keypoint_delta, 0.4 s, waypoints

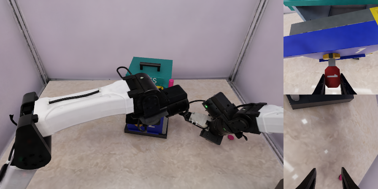R 256 574 458, -7 84 54, 46 -45 76, 45. L -5 450 431, -13 72 68, 99 13 5, 27. Camera 664, 0 65 76, 100 0 0

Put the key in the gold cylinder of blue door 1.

R563505576587512380552553407 L500500498473495500527503501
